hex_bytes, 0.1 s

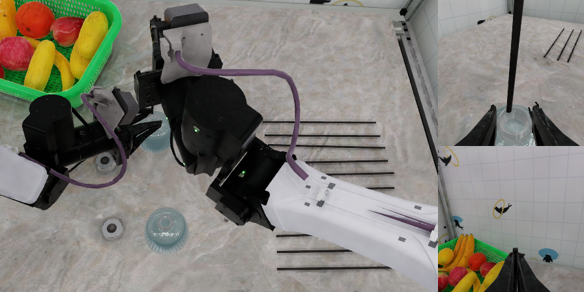R -44 387 360, -37 -8 93, 93 6 37, 3. L -69 633 371, 83 21 52, 54 -1 -84, 29. Camera 708, 8 89 45, 100 -9 0

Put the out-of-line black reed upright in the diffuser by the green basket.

7A87F08198037D67E4FFF800800800800800800BC6
